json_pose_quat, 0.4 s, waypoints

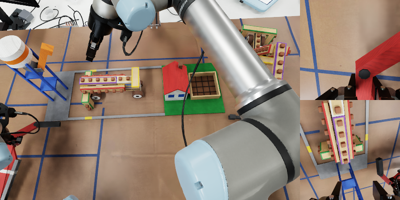R 613 211 291, -19 49 -85, -97 4 24, 47. L 350 567 93, -2 27 -96, -5 -96 -27, 24. Camera 192 -19 828, 41 5 -91, 0 -100 -5
{"right": {"position": [0.613, 0.211, 0.291], "rotation": [0.096, -0.643, 0.716, 0.253], "gripper": 0.047}, "left": {"position": [0.350, 0.567, 0.093], "rotation": [0.137, -0.990, 0.021, 0.012], "gripper": 0.024}}

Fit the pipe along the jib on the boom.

{"right": {"position": [0.514, 0.208, 0.273], "rotation": [0.094, -0.640, 0.718, 0.258]}, "left": {"position": [0.386, 0.443, 0.127], "rotation": [0.254, -0.946, 0.176, -0.101], "gripper": 0.000}}
